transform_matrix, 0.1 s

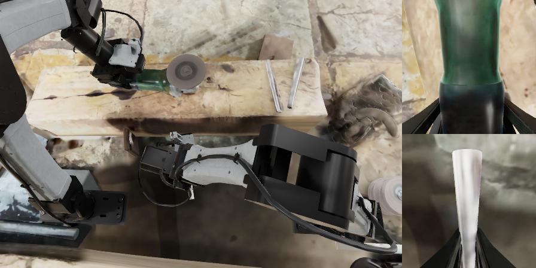R 109 66 67, 11 7 -99, 22 -97 -5, 19. L 349 230 184, -7 -40 -91, -99 14 1, 58. Camera 14 9 787, 28 3 -96, 4 -100 -2
right matrix: 0.968 0.224 0.110 0.109 0.217 -0.973 0.075 0.066 0.123 -0.048 -0.991 0.067; gripper: 0.019
left matrix: -0.127 -0.989 -0.070 0.349 -0.906 0.144 -0.399 0.230 0.405 0.012 -0.914 0.184; gripper: 0.058

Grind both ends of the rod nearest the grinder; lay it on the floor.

right matrix: 0.969 0.206 0.135 0.110 0.201 -0.978 0.047 0.059 0.141 -0.019 -0.990 0.043; gripper: 0.000
left matrix: -0.127 -0.989 -0.069 0.350 -0.906 0.144 -0.399 0.230 0.405 0.012 -0.914 0.183; gripper: 0.017
